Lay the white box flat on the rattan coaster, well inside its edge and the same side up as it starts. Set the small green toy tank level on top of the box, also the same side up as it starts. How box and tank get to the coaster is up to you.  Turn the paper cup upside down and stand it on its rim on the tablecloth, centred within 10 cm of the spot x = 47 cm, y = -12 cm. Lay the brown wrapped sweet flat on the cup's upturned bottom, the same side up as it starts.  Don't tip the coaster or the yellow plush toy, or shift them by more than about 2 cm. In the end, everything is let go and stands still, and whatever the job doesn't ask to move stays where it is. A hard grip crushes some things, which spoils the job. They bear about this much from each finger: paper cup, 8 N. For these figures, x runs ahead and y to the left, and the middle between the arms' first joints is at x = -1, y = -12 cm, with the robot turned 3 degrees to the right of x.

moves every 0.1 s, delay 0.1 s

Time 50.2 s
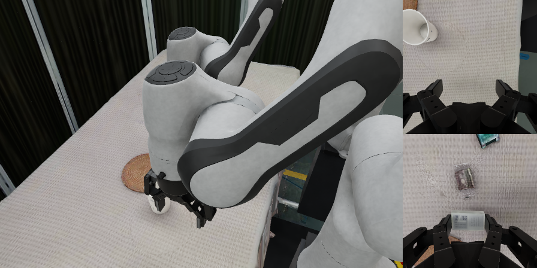C541 R487656424500600500593500464051e578521440 L489633332500600499590500456085e587507311

R475497478500490499490
R474497478500490500490
R475497478500490500490
R475497478500490500490
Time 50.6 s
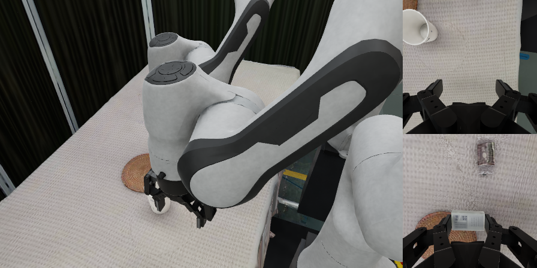C541 R476656414500600500598500478051e571527438 L489633332500600499590500456085e587507311

R475498479500489500490
R475497477500489499490
R475500478500490499490
R476502480500491500490
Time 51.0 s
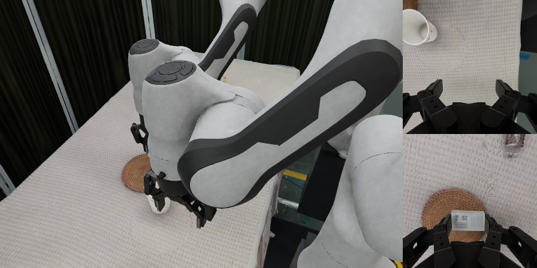C541 R466656405500600499600500494051e564533436 L489633332500600499590500456085e587507311

R485502487500495500490
R492507493501497500490
R494510496501497500490
R493513494500497500490
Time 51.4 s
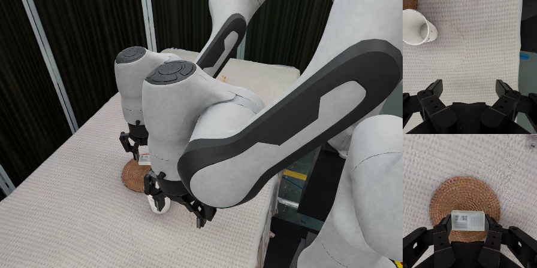C541 R460659400500600500600500502051e559539434 L489633332500600499590500456085e587507311

R493510495
R496505499
R499504499
R500505499
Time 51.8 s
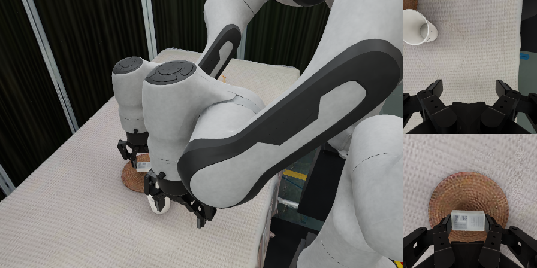C541 R459665398500600500600500504051e556544433 L489633332500600499590500456085e587507311

R499505500
R498504500
R498504500
R499501499500499500529
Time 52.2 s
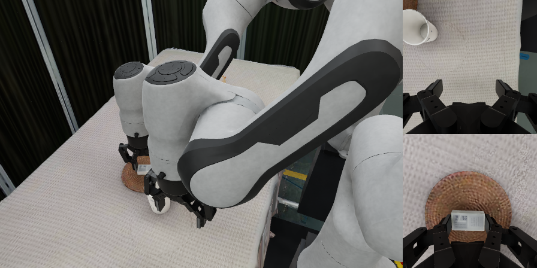C541 R459667398500600500600500504051e555545433 L489633332500600499590500456085e587507311

R500502499500499500529
R500501499500499500529
R499499500500500500521
R499496500500500500512
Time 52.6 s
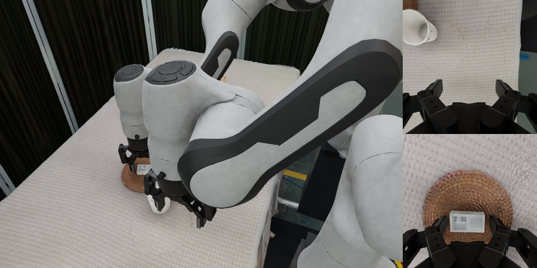C541 R458669398500600499600500505077e555546433 L489633332500600499590500456085e587507311

R500496500
R501498499
R501499500
hold
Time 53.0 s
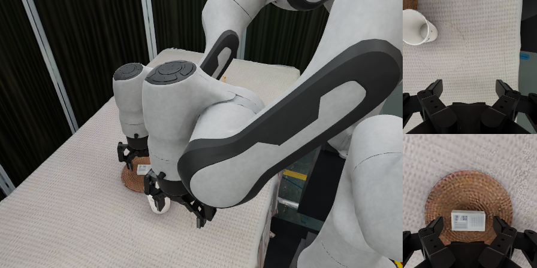C541 R458668398501600500600499505080e555545433 L489633332500600499590500456085e587507311

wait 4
R500487500
R500475500
R504466504500500500478
R508469507500500500478
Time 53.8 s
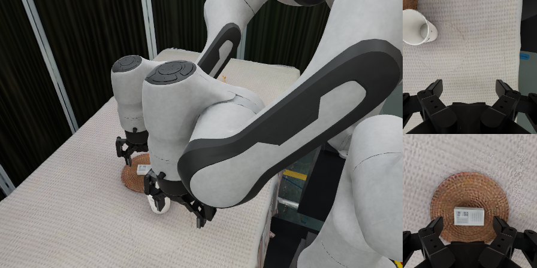C541 R458661398500600500600500505078e557542433 L489633332500600499590500456085e587507311

R516481515500500500482
R520488520500500500492
R523496524
R522500524
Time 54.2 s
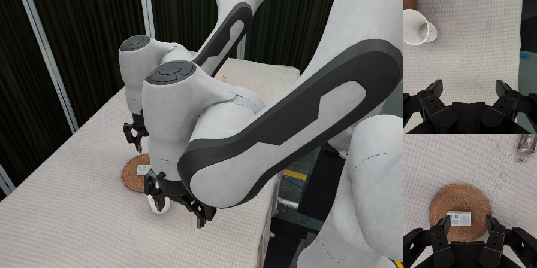C541 R466653407500600500600500504058e565532436 L489633332500600499590500456085e587507311

R523502524
R523501523
R523500523
R522501523
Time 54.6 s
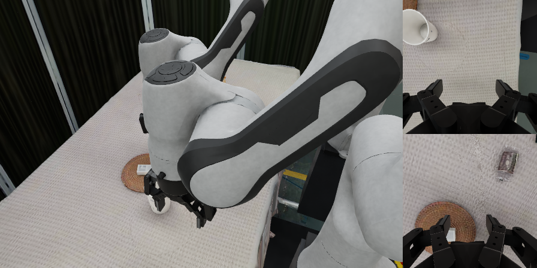C541 R474653416500600500600500504058e571527439 L489633332500600499590500456085e587507311

R522501523
R522501523
R523500523
R522501523
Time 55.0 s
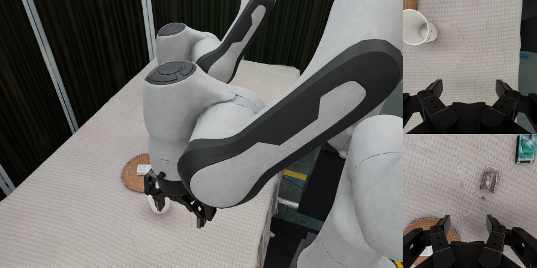C541 R483654426500600500600500504058e577522442 L489633332500600499590500456085e587507311

R522501524
R522501523
R522500523
R522500523
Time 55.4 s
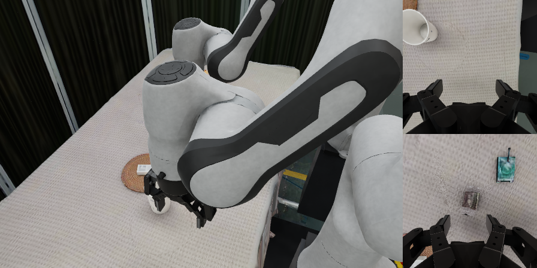C541 R493654437500600500600500504058e583518444 L489633332500600499590500456085e587507311

R522501524
R522501524
R512501513
R510500511
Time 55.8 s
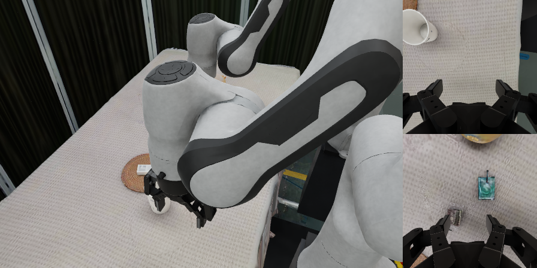C541 R502655447500600500600500504058e589515445 L489633332500600499590500456085e587507311

R511500511
R514500516
R508500509
R505501504
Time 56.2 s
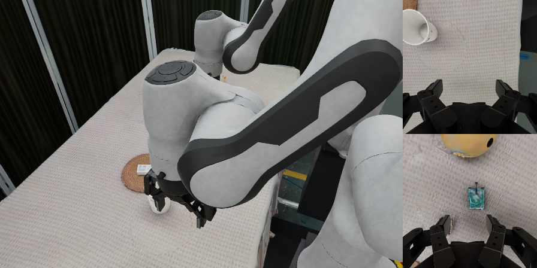C541 R507655452500600500600500504058e592513445 L489633332500600499590500456085e587507311

R505500505
R506500508
R505500507
R505500504
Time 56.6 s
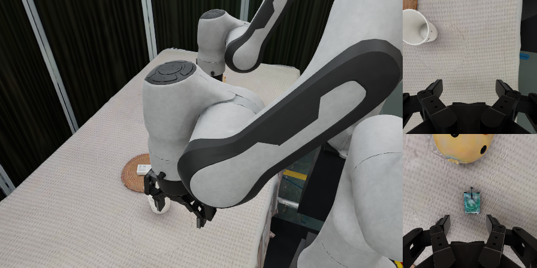C541 R509655455500600500600500504058e593513445 L489633332500600499590500456085e587507311

R505500505
R504500505
R503500504
R502500502
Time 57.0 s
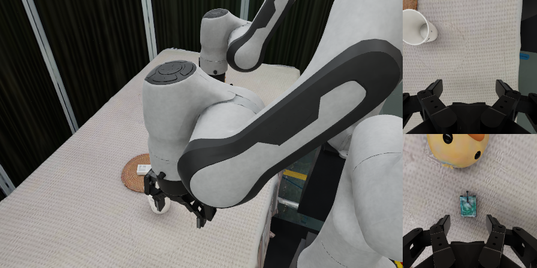C541 R511655457500600500600500504058e594512445 L489633332500600499590500456085e587507311

hold
hold
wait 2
R498509501500499500500
R498518503500498499500
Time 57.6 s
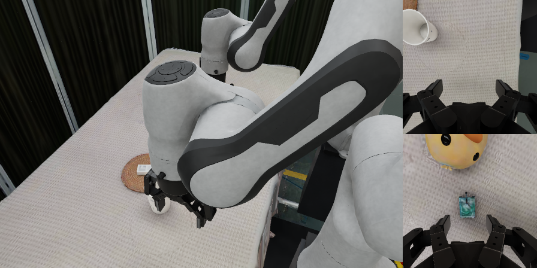C541 R511655457500600500600500505058e594513445 L489633332500600499590500456085e587507311

R498516503
R497513503
R498509501501499501500
R499514500
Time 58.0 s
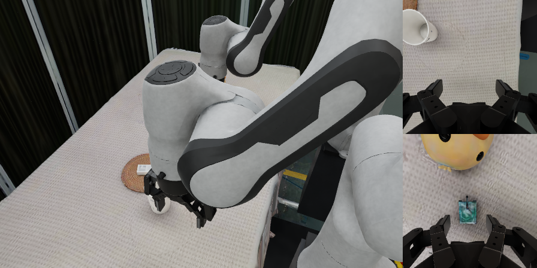C541 R511661458500600499600500507058e589515448 L489633332500600499590500456085e587507311

R499514501
R499506501
R498504501
R499506500
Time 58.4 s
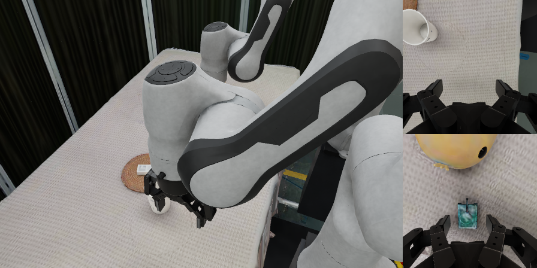C541 R511665458500600499600500507058e586517450 L489633332500600499590500456085e587507311

R499509500
R499509500
R499506501
R499503501500500500460
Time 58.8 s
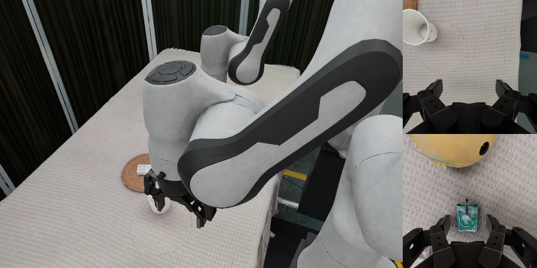C541 R511668458500600499600500507058e585518451 L489633332500600499590500456085e587507311

R499502500500500500460
R499502500500499499460
R499502500500499499460
R499501500500500500465
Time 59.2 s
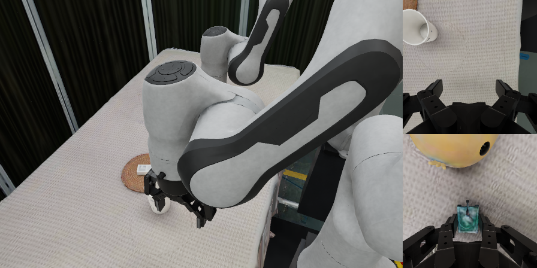C541 R511669458500600499600500508034e584519451 L489633332500600499590500456085e587507311

R499501500500500500467
R500501500500500500467
R500501500500500500467
hold
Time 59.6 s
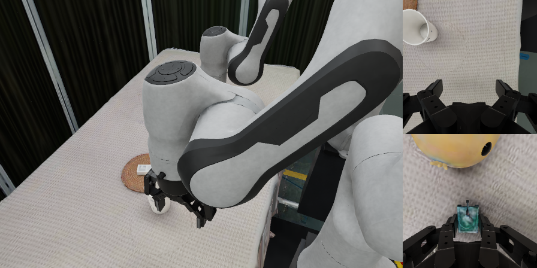C541 R511669458500600499600500508033e585518451 L489633332500600499590500456085e587507311

R500489499
R499476499
R495467492
R492468486
R487482476
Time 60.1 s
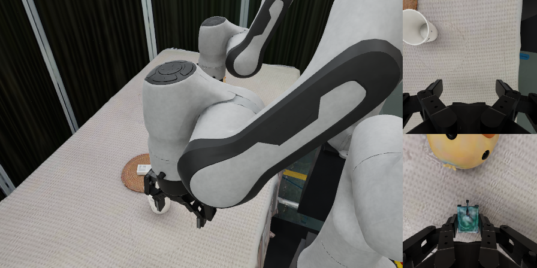C541 R508658455500600500600500508033e589515447 L489633332500600499590500456085e587507311

R484490474
R482495472
R482497473
R481497474501501500490
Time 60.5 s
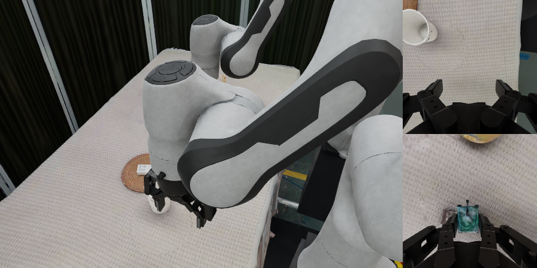C541 R502656445500600499600500508033e588515444 L489633332500600499590500456085e587507311

R481497474
R481496473
R482496473
R482496473
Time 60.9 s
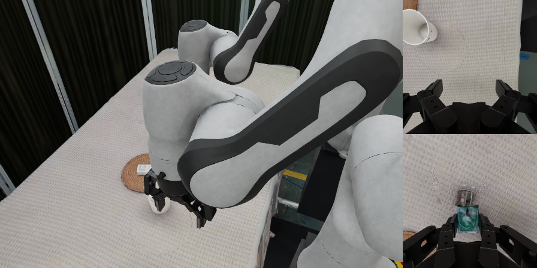C541 R495655434500600500600500507033e583518442 L489633332500600499590500456085e587507311

R481496473500501500490
R481496473
R481497474
R482497472
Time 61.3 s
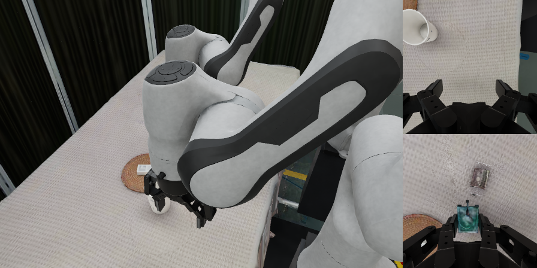C541 R486655420500600500600500506033e578521440 L489633332500600499590500456085e587507311

R481496473
R481495473
R481495473500501500490
R489497484
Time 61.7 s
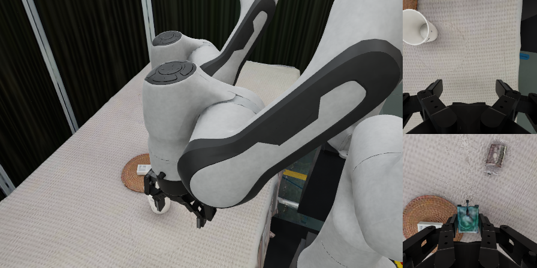C541 R479654410500600499600500506033e573524437 L489633332500600499590500456085e587507311

R490498487
R489497488
R487496482
R493497489
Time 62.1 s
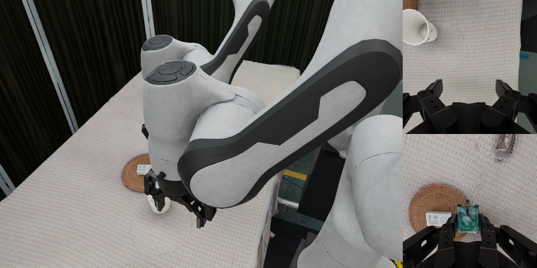C541 R475653404500600499600500505033e570527435 L489633332500600499590500456085e587507311

R495497494
R494497494
R494497490
R495497491
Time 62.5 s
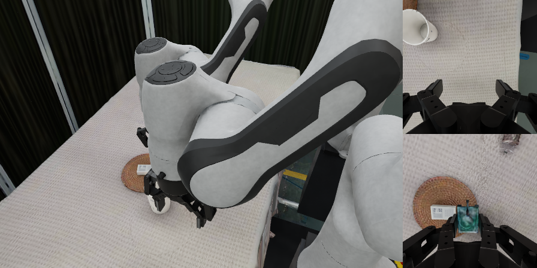C541 R472653399500600499600500505033e568529434 L489633332500600499590500456085e587507311

R495497494
R495497495
R496497494
R496498494
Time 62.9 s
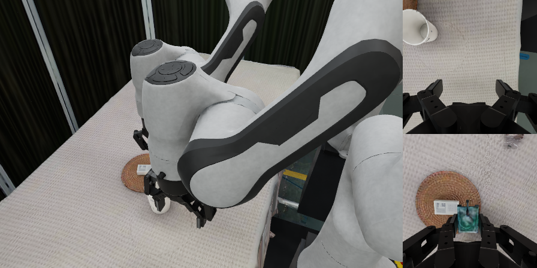C541 R471653397500600499600500505033e567530433 L489633332500600499590500456085e587507311

R497498497
R499498499
R500497500
R500497499
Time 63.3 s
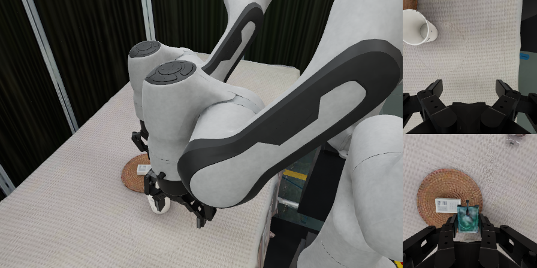C541 R470653396500600499600500505033e566531432 L489633332500600499590500456085e587507311

R500497500
R500497500
R500497500
hold
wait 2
